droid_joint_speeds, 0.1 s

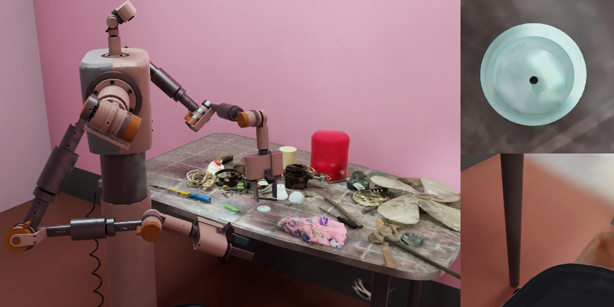R joints 60 -74 -79 -120 19 24 -2, 365 -426 71, 92 -3 -39, -2 -100 3, 78. L joints -139 -108 158 -60 -39 87 5, 502 -40 55, 4 -14 -99, -96 -30 0, 67. Camera 128 -1767 863, 13 93 -34, 99 -14 0

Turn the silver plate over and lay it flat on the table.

[0.00, 0.00, 0.00, 0.00, 0.00, 0.00, 0.00, 0.00, 0.06, 0.01, -0.04, 0.00, 0.07, 0.01, 0.03, 0.15]
